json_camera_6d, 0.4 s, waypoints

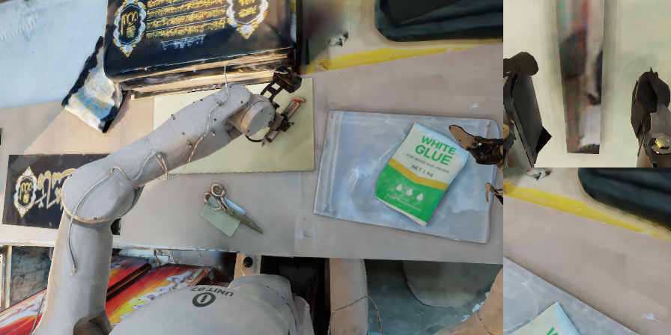R 412 -102 491, -25 -86 44, 88 -39 -26, 120. L 84 -138 809, 43 -7 90, 73 61 -30, 51. Camera 818, -30 -9 -95
{"right": {"position": [0.412, -0.102, 0.491], "rotation": [-0.397, -0.324, -0.859, 0.883, -0.389, -0.261], "gripper": 0.120}, "left": {"position": [0.084, -0.138, 0.809], "rotation": [0.527, -0.791, -0.312, 0.735, 0.608, -0.300], "gripper": 0.051}}

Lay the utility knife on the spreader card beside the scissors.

{"right": {"position": [0.412, -0.102, 0.491], "rotation": [-0.397, -0.324, -0.859, 0.883, -0.389, -0.261], "gripper": 0.120}, "left": {"position": [0.086, -0.138, 0.825], "rotation": [0.533, -0.785, -0.315, 0.730, 0.615, -0.298], "gripper": 0.052}}
